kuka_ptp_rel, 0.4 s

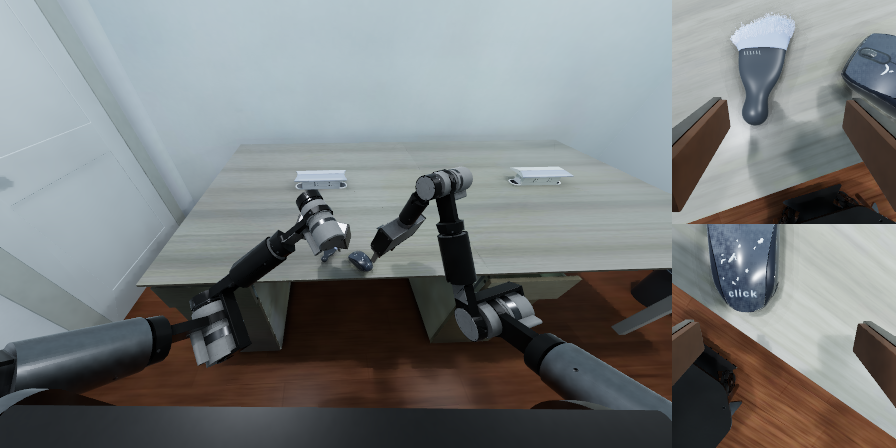R joints 150 -101 -103 -82 15 127 -11, 594 -149 93, 21 16 -97, 61 -79 0, 74. L joints -130 -115 147 -87 -4 110 -47, 623 20 93, 40 -12 -91, -29 -96 0, 56. Torso joints 495. Base. Head 0 42. Camera 131 -1 625, 75 1 -66, 1 -100 0

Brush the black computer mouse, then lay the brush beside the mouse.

L: GRIP(55.5)
SET_base({forward 16.4, left 3.7, turn_left 0.00})
